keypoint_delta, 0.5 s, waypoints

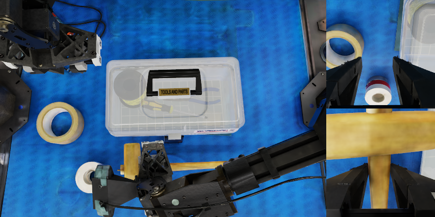R -28 602 -22, -17 96 23, -5 -24 97, 22. L -180 451 176, -1 100 3, 100 1 4, 29. Camera 678, 0 98 20, 100 0 0

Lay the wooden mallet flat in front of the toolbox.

R501530498495494521497504478 L500500500505500500496500500
